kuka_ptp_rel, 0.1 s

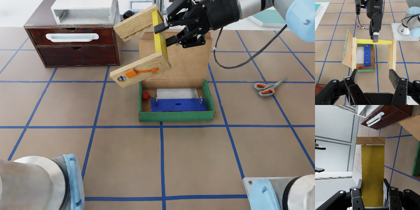R joints 92 -106 127 -117 -29 -5, 357 5 331, 1 88 -47, 18 -47 -87, 44. L joints -73 -70 -97 -114 53 110, 369 173 436, 2 -62 -78, -100 -1 -2, 71. Camera -78 32 577, 65 -3 -76, -2 -100 2

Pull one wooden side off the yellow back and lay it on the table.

R: PTP_REL {A1 -0.09, A2 0.15, A3 -0.13, A4 0.53, A5 0.25, A6 -8.58}
R: GRIP(4.4)
L: PTP_REL {A1 -4.91, A2 -1.00, A3 0.65, A4 3.43, A5 1.72, A6 -5.79}
L: GRIP(71.7)
